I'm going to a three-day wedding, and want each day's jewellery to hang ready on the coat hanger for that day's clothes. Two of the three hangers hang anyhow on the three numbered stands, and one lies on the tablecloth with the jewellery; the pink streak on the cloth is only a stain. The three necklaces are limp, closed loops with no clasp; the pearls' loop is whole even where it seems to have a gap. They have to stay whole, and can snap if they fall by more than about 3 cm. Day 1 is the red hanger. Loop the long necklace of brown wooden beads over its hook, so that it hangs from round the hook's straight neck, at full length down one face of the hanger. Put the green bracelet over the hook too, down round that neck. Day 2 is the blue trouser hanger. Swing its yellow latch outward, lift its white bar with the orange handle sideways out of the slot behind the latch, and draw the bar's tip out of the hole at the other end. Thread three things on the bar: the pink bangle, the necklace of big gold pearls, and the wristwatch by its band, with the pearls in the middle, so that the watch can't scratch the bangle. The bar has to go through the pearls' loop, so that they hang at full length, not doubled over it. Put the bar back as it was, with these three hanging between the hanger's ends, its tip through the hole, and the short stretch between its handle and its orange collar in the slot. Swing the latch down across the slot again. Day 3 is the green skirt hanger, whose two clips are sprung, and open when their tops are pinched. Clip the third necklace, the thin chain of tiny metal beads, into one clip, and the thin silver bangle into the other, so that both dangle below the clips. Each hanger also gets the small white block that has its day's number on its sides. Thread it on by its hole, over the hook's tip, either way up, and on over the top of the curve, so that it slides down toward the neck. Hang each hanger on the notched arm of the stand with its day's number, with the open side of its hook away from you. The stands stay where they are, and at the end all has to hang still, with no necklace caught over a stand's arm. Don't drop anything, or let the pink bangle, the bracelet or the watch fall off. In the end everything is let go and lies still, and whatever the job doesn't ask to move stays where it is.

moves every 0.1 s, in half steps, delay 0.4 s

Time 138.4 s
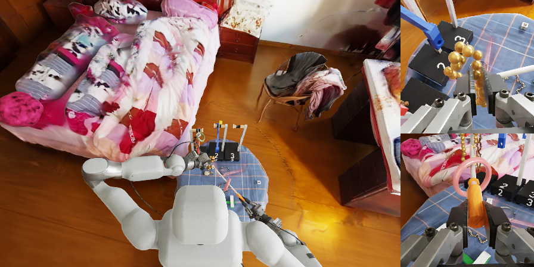C558 R547805332438524575577501564018e608726210 L510793381560570539552503414008e379715335

hold
L512502497
L524502495
L528504482
L523504477e520486518
L522506469e520480516
L521504471
L519506472
L521504471
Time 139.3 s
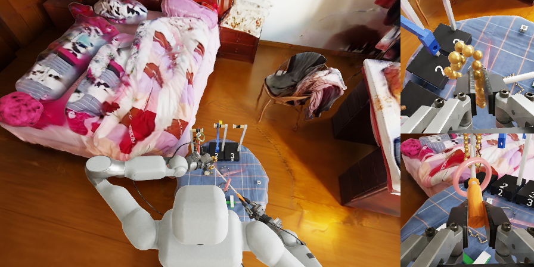C558 R547805332438524575577501564018e608726210 L514793379560570539552503415008e382715338

L528504462
L533504454
L536506449e533498526
L536506449e535500526
